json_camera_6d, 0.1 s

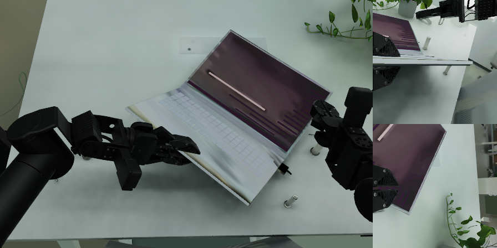R 343 -45 862, 6 -49 87, 99 13 1, 6. L 14 67 790, 86 20 47, -43 79 43, 18. Camera 866, 4 -47 -88
{"right": {"position": [0.343, -0.045, 0.862], "rotation": [0.113, -0.862, -0.493, 0.992, 0.127, 0.006], "gripper": 0.006}, "left": {"position": [0.014, 0.067, 0.790], "rotation": [0.290, 0.574, -0.766, -0.426, 0.794, 0.434], "gripper": 0.018}}

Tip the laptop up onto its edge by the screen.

{"right": {"position": [0.340, -0.030, 0.845], "rotation": [0.059, -0.855, -0.515, 0.997, 0.029, 0.066], "gripper": 0.015}, "left": {"position": [0.017, 0.057, 0.779], "rotation": [0.290, 0.574, -0.766, -0.427, 0.794, 0.433], "gripper": 0.000}}
